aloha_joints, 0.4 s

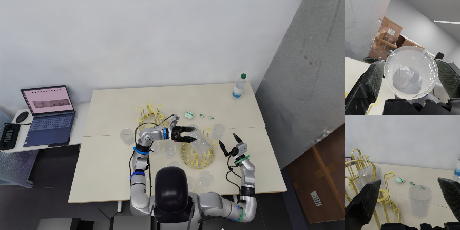R joints 8 -54 -27 -6 61 8 35, 313 -292 203, 92 39 5, 39 -92 -4, 81. L joints -83 19 -10 20 -85 67 -30, 269 -106 358, -18 -98 13, -85 22 48, 70. Camera -129 -6 1128, 55 -1 -83, -6 -100 -3
[-1.454, 0.325, -0.168, 0.343, -1.475, 1.163, -0.525, 0.85, 0.143, -0.935, -0.473, -0.111, 1.058, 0.136, 0.612, 0.99]

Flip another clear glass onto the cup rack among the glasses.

[-1.506, 0.442, -0.203, 0.141, -1.468, 1.292, -0.386, 0.68, 0.050, -1.132, -0.392, 0.037, 1.060, 0.341, 0.565, 1.00]
